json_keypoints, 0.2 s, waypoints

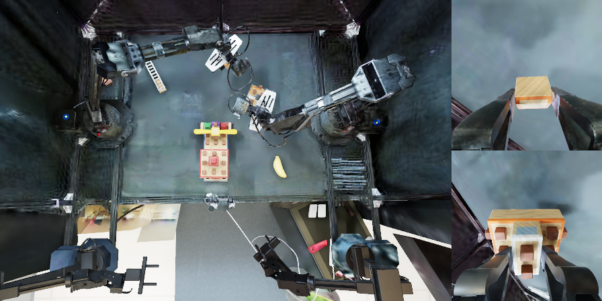R 51 -126 112, 65 19 -74, -74 37 -56, 31. L 223 -23 100, 12 -18 -98, -66 72 -21, 30. Camera -310 -5 1035, 19 -1 -98, -1 -100 1
{"right": {"points": [-26.6, -148.3, 200.6, 70.3, -135.3, 126.5, 32.6, -116.6, 97.9]}, "left": {"points": [207.8, -2.3, 217.3, 206.0, -5.0, 94.7, 239.1, -41.6, 105.4]}}

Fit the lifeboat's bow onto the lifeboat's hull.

{"right": {"points": [-32.4, -153.6, 198.1, 63.0, -132.2, 125.8, 33.9, -122.2, 101.1]}, "left": {"points": [167.9, -3.0, 244.3, 172.2, -21.3, 124.2, 197.6, -48.6, 135.6]}}
